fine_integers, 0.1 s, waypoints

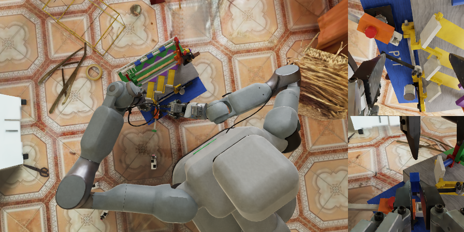R 346 98 409, 58 68 -44, 78 -63 6, 10. L 404 117 425, -9 -22 -97, 98 -21 -4, 69. Camera 223 91 1533, 4 -3 -100, -56 -83 0
34641,9815,40904,-21135,-10560,-13591,984,40437,11713,42511,23377,18910,-3213,6927

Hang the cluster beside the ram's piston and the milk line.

35166,10127,39729,-21974,-9913,-12649,0,40473,11699,42506,23374,18915,-3213,7017
